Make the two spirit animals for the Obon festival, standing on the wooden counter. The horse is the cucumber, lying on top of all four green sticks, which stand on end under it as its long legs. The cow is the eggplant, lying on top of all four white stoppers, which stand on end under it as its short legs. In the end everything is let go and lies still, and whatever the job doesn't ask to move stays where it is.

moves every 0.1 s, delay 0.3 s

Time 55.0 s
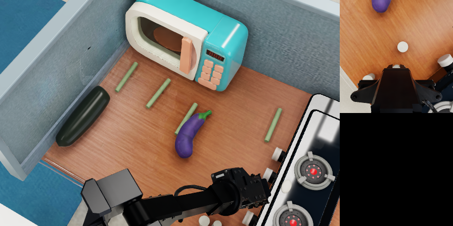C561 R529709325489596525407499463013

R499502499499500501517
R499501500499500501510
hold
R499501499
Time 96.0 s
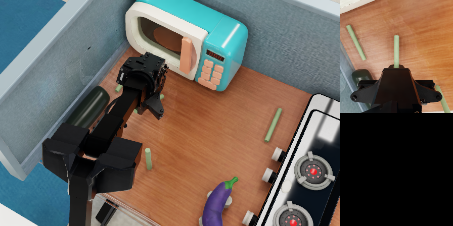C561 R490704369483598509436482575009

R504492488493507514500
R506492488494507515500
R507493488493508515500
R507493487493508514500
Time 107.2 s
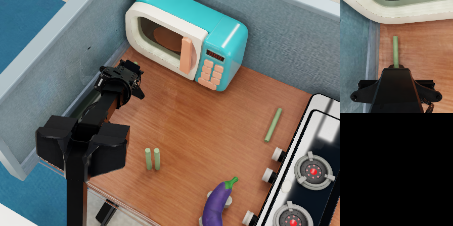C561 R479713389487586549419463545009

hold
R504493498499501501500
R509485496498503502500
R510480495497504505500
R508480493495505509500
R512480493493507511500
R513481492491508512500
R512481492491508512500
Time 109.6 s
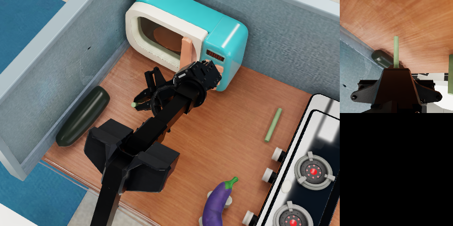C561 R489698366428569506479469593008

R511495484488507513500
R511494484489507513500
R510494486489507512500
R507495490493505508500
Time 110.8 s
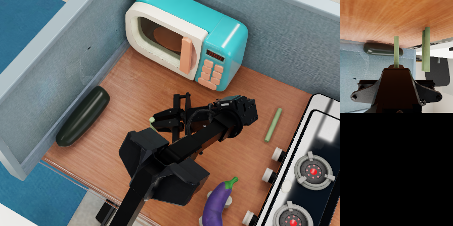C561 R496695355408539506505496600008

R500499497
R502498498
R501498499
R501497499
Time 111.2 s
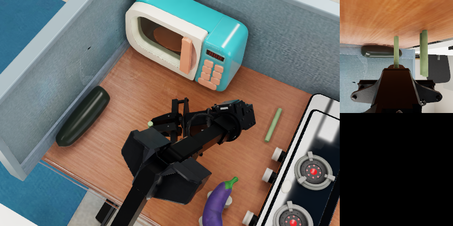C561 R495697354407537505505500600008

R502498498
R501498499
hold
hold
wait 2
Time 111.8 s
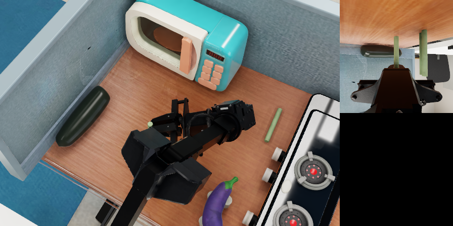C561 R495697354407537505505500600008

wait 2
R500503500501501500500
R500506501502501499500
R500506502
R501504502
R500504501
R500504501
R500504502
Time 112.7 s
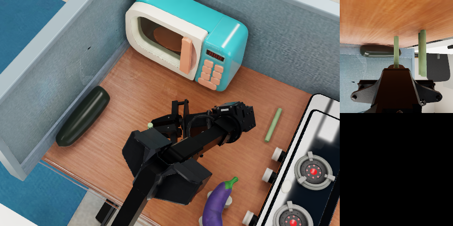C561 R495698354407536505505500600008

R500503502501501499514
R501503501501501499514
R501503501501501498509
R501503501
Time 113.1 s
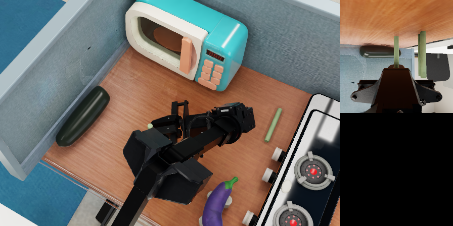C561 R495698354406535505505501600011

R500501501
hold
hold
hold
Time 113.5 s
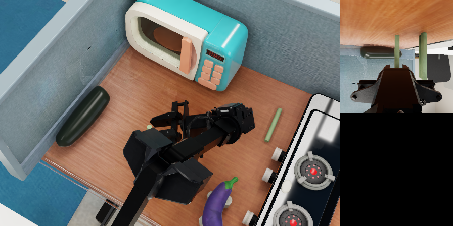C561 R495699354407536506506500600022

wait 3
R506497500500499499500
R512494499499498498500
R516494499501496496500
R518495500503494494500
R515499501504491491500
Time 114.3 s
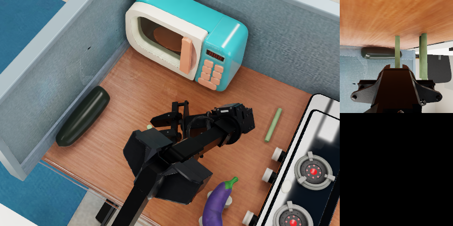C561 R495699354407537506506499600022

R512501502504489488500
R513502503505489487500
R514503504506489486500
R514503503505489486500
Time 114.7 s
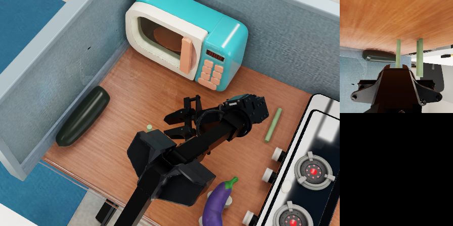C561 R503698354412548501498495600022

R513503503505489486500
R513500504505489486500
R514499505506489485500
R514498505507489485500
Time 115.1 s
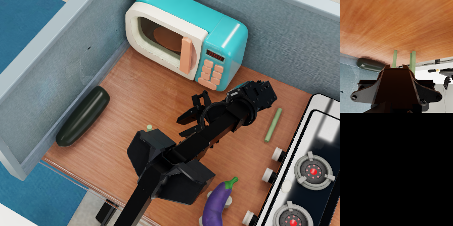C561 R510699354424564492481490598022

R514498505506490485500
R514499505505490485500
R515498505506489485500
R513500503505489486500
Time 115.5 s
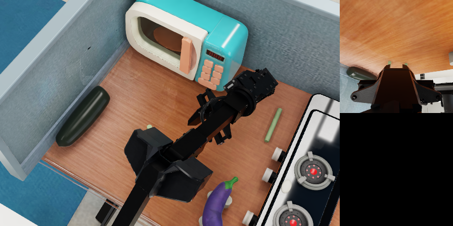C561 R515701355437577487466488593022

R511501502504489487500
R512501503505489486500
R513500504505489486500
R512499503505489486500
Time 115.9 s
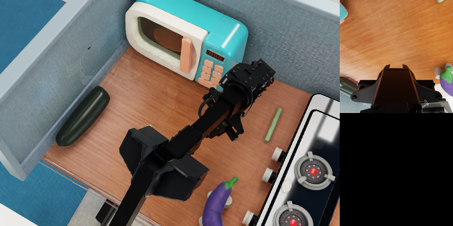C561 R523702356459590485449491585022

R513499503505489486500
R512499503505489486500
R512500504505489486500
R512500504505490486500
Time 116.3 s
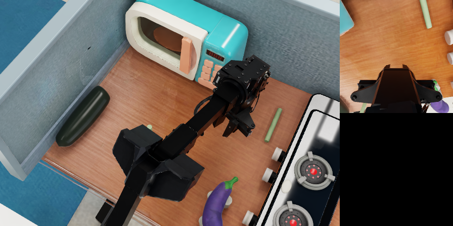C561 R530703357481598488435497576022

R512500504505490486500
R512499503505489486500
R512499503505489487500
R514499502505490486500
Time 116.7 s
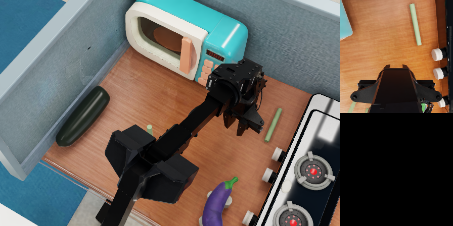C561 R537704358503600495425506566022

R516500500504491486500
R516499500504490487500
R515499501505490487500
R513501501505492488500
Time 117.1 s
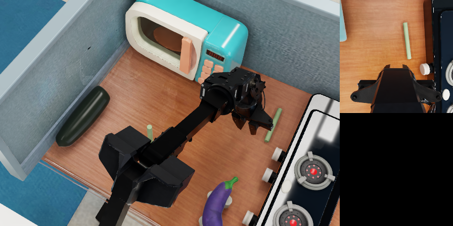C561 R543704359524597504418518555022

R513503499504495490500
R508501498502498494500
R504503498
R503505498500499499500
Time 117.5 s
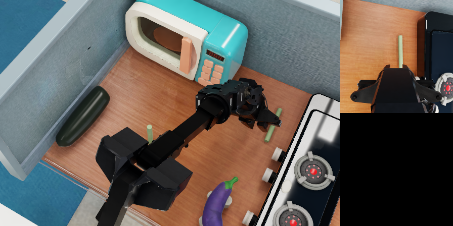C561 R549705361540590515415530543022

R503507498
R503508498500500499500
R502505499
R502506498
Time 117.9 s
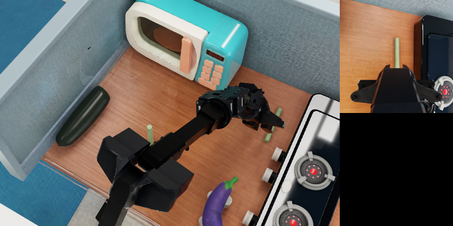C561 R550705361543588518415533542022

R503507498
R503507498
R502504498
R501502498
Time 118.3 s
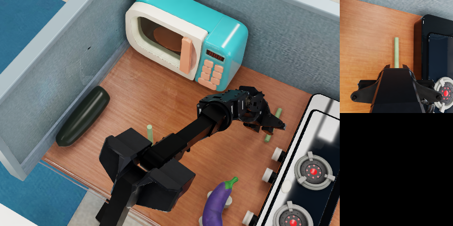C561 R551707361544588519415534541022

hold
hold
hold
hold
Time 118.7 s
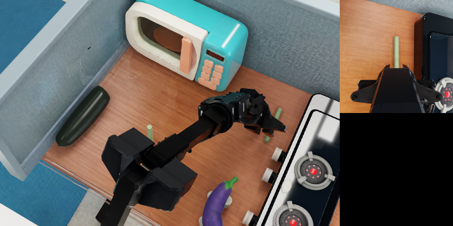C561 R552708360544588518415534541022

hold
hold
hold
hold
R502502501
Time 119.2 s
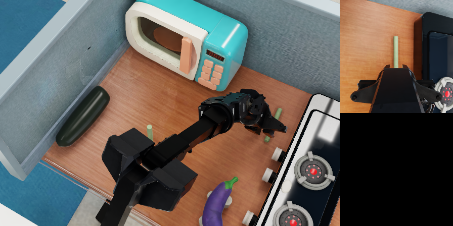C561 R552708360544588518416534542022

R503504502501500499500
R505505501
R505506500
R504504501
R503504501
R503504501
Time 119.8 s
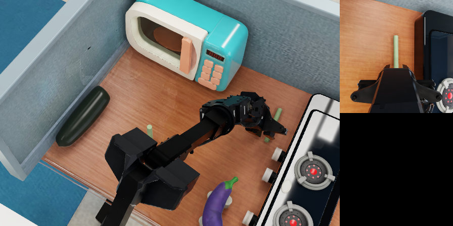C561 R553711360544588518416534542022

R503503501
R501502501500500500485
R501502500500500500485
R501501500500500500493
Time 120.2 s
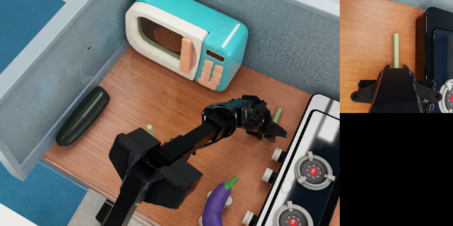C561 R553712360544588518416534542022

hold
hold
hold
hold
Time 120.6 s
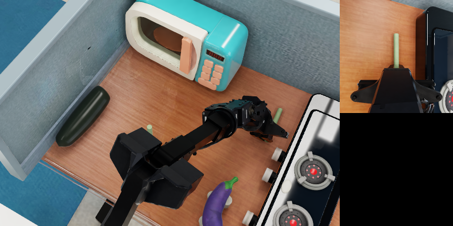C561 R554713360544588518416534542008

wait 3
R496492503
R491485505499500502500
R488482504498502506500
R487482503498505508500
R485485504497507510500
R483489502495507513500
R483490501495508514500
R483489502495510514500
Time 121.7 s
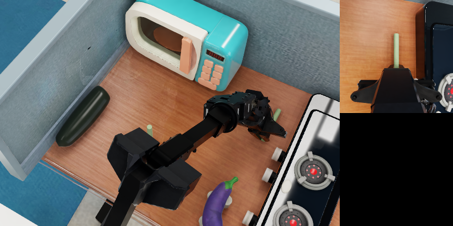C561 R551710359537592512416527547008

R485488501495510513500
R486490498495510514500
R486489498495510514500
R486489499495510514500
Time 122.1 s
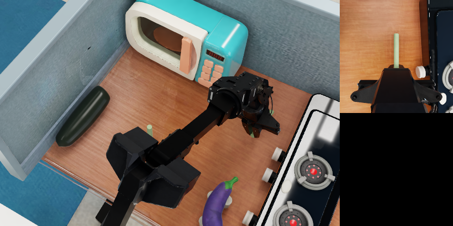C561 R545706358519598501419515557008

R484490500495510514500
R484492500495510514500
R483493499495509514500
R483494498495510514500
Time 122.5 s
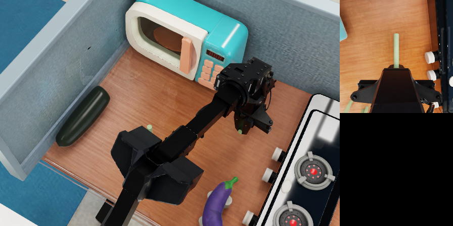C561 R539702357498600492427504568008

R483494498495510514500
R483494498495510514500
R483494498495510515500
R483494498495509515500
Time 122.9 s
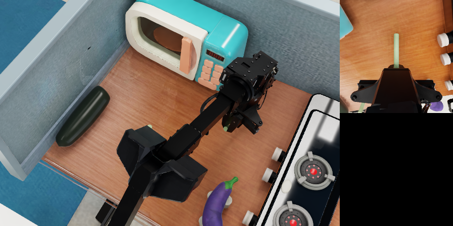C561 R531700357477596487438496578008

R482495497494509515500
R481496496493510515500
R482495496494510515500
R483494496494509515500
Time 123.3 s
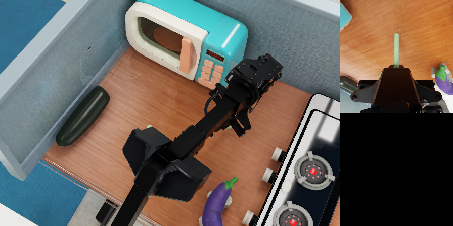C561 R524699356455588485452490587008

R483493497494509515500
R483491497495509514500
R482491497495510514500
R482490497495510515500
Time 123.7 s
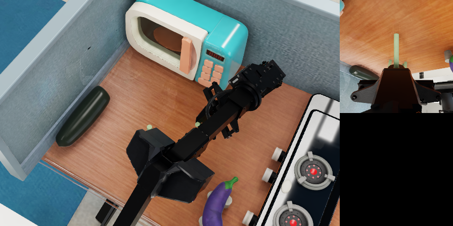C561 R517697356437577488468488594008

R483491497495509515500
R483490497495509514500
R484491497496509514500
R484492498497509513500
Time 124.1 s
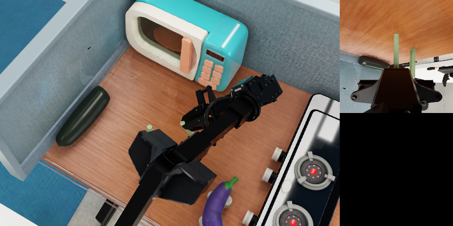C561 R511696355422563492483491598008

R485495499498508511500
R487497499499506509500
R489501499498503506500
R492503500498501503500
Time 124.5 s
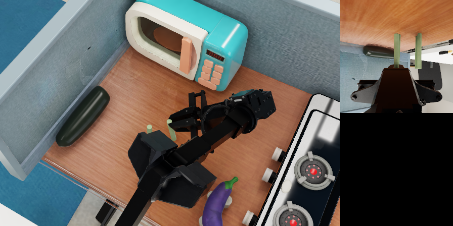C561 R503694354410544501499495600008

R493503501499500502500
R494503501499500502500
R494503501
R494505501498501501500
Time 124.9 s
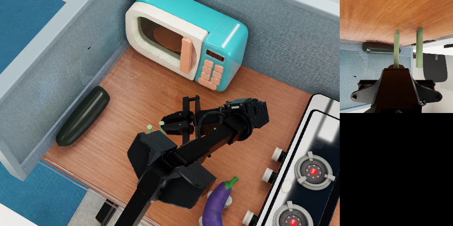C561 R500694354407537504504498600008

R494506501
R494503501
R496500501
R496499501
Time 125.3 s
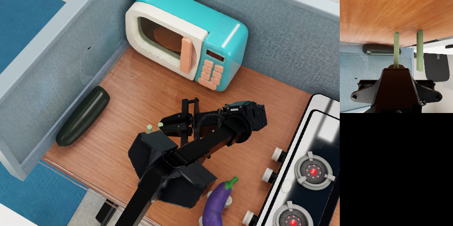C561 R499696354407536506506499600008

R496499501
R496498501
R496498501
R497499501
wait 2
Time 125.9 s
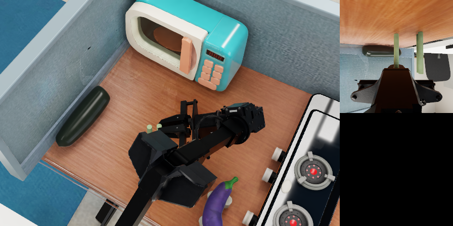C561 R499697354407536505506500600008

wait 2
R500501500
R500503500501500501500
R500503500
R500503500
R500503500
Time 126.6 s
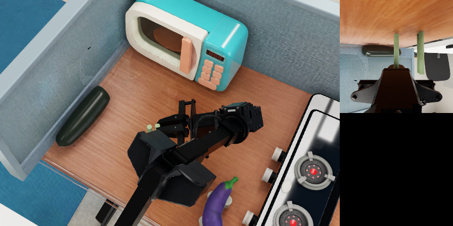C561 R498697354407535505506500600008

R500503500
R500502500
R500502500
R500502500501499500514
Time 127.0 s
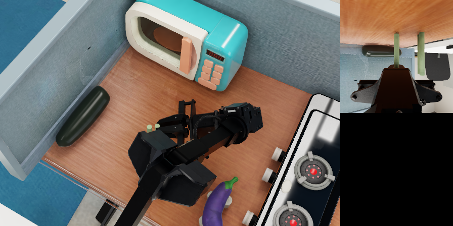C561 R498698354406535505506500600008

R500501500501499500514
R500501500500500500509
hold
hold
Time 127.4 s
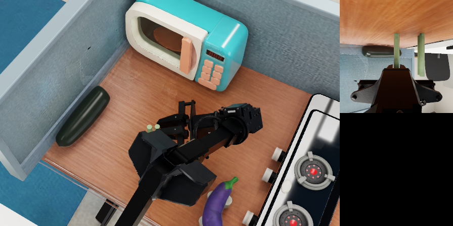C561 R498698354406535505506500600016

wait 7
R507495499500500499500
R514490498501500498500
R509488500504498496535
R503486503507496493535
R496485502509495492521
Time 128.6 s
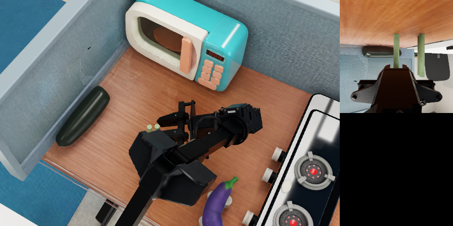C561 R498698354406535506506499600021

R491483502511495491500
R486483502511494490500
R484484502511494489500
R484485503512494489500
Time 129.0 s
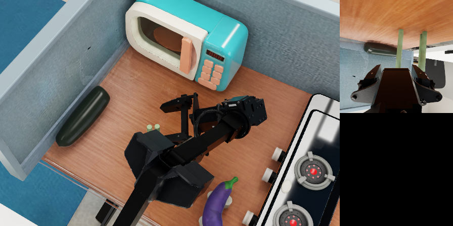C561 R499694355409542505501489599055

R484485503512494489500
R484489503512494489500
R482491503512494488500
R481494504512494489500
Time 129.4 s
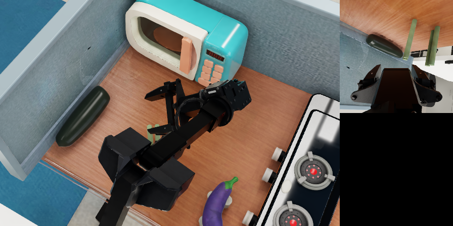C561 R494689357415553506491475596056

R480496504512493489500
R480498504511493489500
R480498503511494489500
R481500503512494489500
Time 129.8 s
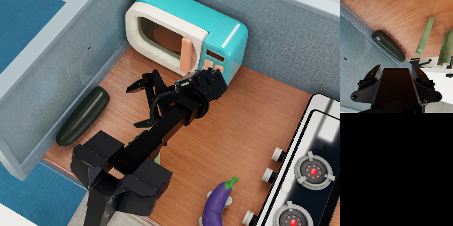C561 R487687359425566511477459588056

R481502503512493489500
R483506503512494489500
R484510502512494489500
R485511502512494490500
